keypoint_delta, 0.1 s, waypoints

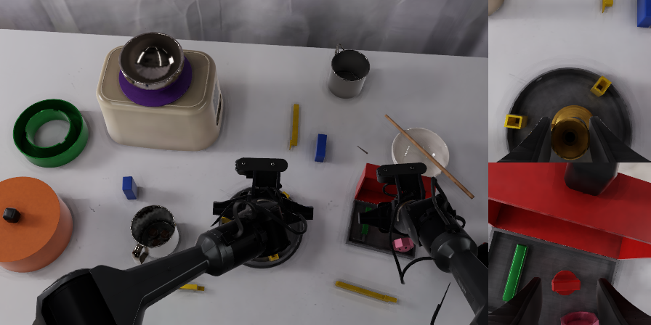R 291 915 330, 10 93 35, 99 -11 0, 41. L 33 855 333, 3 86 51, 100 0 -6, 27. Camera 981, 0 90 44, 100 0 0

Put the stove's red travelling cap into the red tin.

R502496501493497506502498506 L507508499471501501525502497
